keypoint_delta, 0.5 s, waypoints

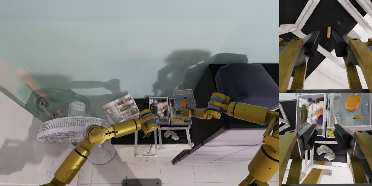R 279 1040 449, -16 90 41, 99 15 5, 34. L 48 1200 359, 2 100 2, 63 0 -78, 26. Camera 1273, 1 87 50, 100 -1 0

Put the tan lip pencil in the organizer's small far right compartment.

R500500500496500499505501500 L506509489496500501504501496
